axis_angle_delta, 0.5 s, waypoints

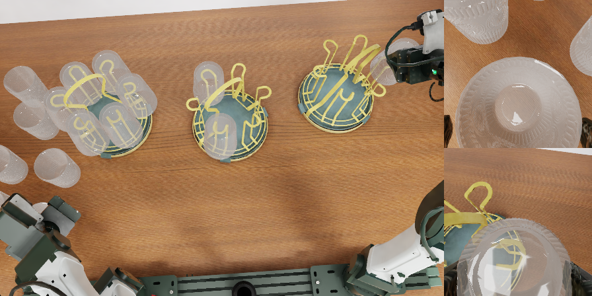R 448 -378 209, 68 16 -72, 20 -98 -3, 68. L 156 427 92, 38 43 -82, 75 -66 0, 93. Camera 15 32 903, 34 0 -94, -6 -100 -2

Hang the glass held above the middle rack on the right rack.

right position: 1.1 0.2 -4.0; rotation: -0.54 0.82 -0.17 6.3; gripper: 2.7
left position: 0.6 0.6 -1.1; rotation: 0.28 -0.89 -0.37 0.8; gripper: 9.3
